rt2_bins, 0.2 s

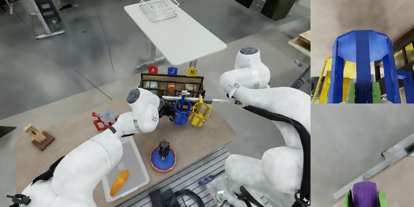R 329 -629 181, -14 -22 -97, -85 52 0, 24. L 437 -281 153, -2 -62 -78, 100 -3 0, 17. Camera 21 49 943, 53 -27 -80, -45 -89 0

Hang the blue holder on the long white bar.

0 128 128 128 128 128 128 254 126 125 126 128 128 128 254
